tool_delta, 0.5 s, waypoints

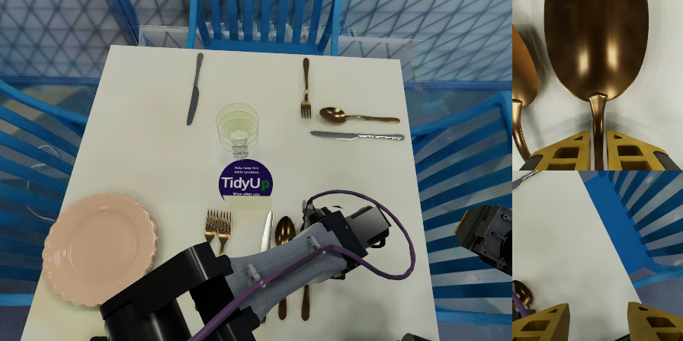R 316 446 90, 14 91 40, 88 7 -47, 35. L 107 679 79, 0 100 1, 99 0 -10, 6. Camera 698, 0 92 38, 100 0 0

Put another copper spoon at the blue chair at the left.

R500500500500500500501 L498486450505497494494
